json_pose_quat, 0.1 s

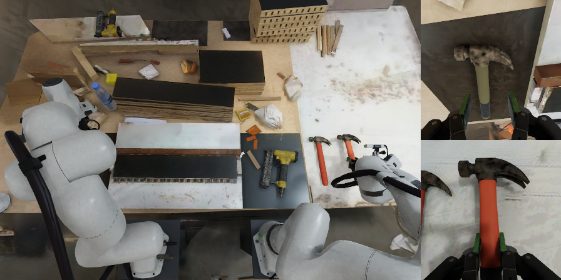R 353 -686 37, 54 3 -84, 4 -100 -1, 27. L 416 575 93, -35 2 -94, -10 -100 2, 58. Camera 53 12 1137, 34 -1 -94, 0 -100 1
{"right": {"position": [0.353, -0.686, 0.037], "rotation": [0.012, -0.959, -0.015, -0.281], "gripper": 0.027}, "left": {"position": [0.416, 0.575, 0.093], "rotation": [0.001, 0.983, -0.049, -0.179], "gripper": 0.058}}

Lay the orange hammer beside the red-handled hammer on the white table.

{"right": {"position": [0.357, -0.698, 0.033], "rotation": [0.003, -0.958, 0.005, -0.286], "gripper": 0.000}, "left": {"position": [0.421, 0.589, 0.079], "rotation": [-0.009, 0.980, -0.061, -0.190]}}
